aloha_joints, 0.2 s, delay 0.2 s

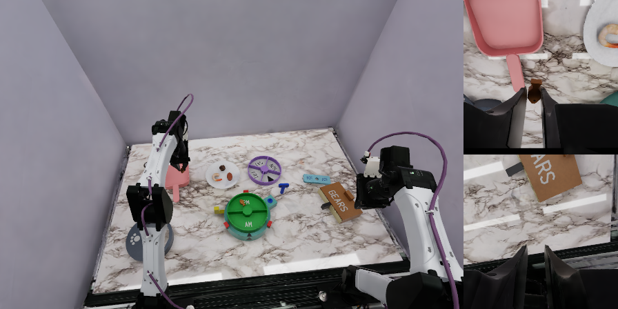R joints -20 67 70 -68 -4 -9, 220 -372 204, 41 -8 -91, -18 -98 0, 20. L joints -9 135 141 -78 -4 -9, 482 239 153, 31 4 -95, 2 -100 -3, 16. Camera -100 73 882, 65 -4 -76, -9 -100 -2
[-0.156, 2.351, 2.461, -1.362, -0.071, -0.163, 0.15, -0.352, 1.170, 1.220, -1.186, -0.067, -0.150, 0.19]

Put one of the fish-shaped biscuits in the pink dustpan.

[-0.066, 2.484, 2.334, -1.068, 0.000, -0.023, 0.00, -0.352, 1.170, 1.220, -1.186, -0.067, -0.150, 0.20]
